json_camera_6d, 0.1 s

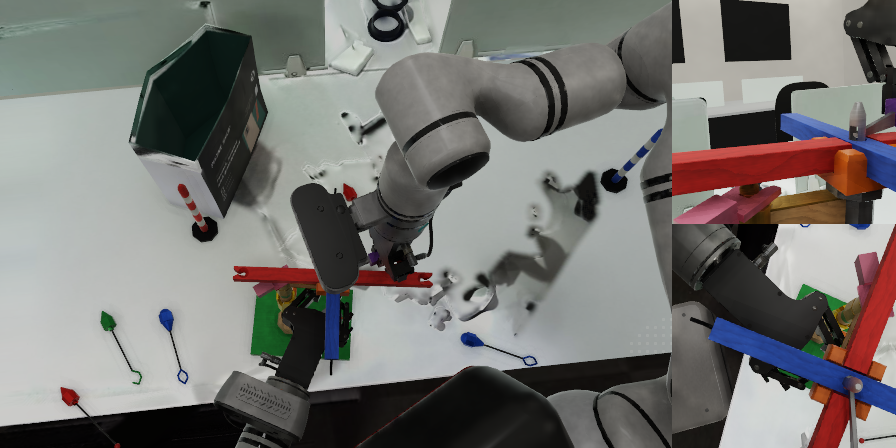R 55 35 736, -5 32 95, -38 -88 28, 11. L -7 87 810, 37 -80 47, 92 37 -8, 20. Camera 1017, 0 -36 -93
{"right": {"position": [0.055, 0.035, 0.736], "rotation": [-0.925, 0.344, -0.160, -0.377, -0.883, 0.279], "gripper": 0.011}, "left": {"position": [-0.007, 0.087, 0.810], "rotation": [0.109, -0.465, -0.879, 0.924, 0.373, -0.083], "gripper": 0.020}}

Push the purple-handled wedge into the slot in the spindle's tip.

{"right": {"position": [0.049, 0.038, 0.735], "rotation": [-0.926, 0.343, -0.161, -0.376, -0.883, 0.280], "gripper": 0.000}, "left": {"position": [-0.007, 0.087, 0.810], "rotation": [0.109, -0.465, -0.878, 0.924, 0.373, -0.083], "gripper": 0.000}}
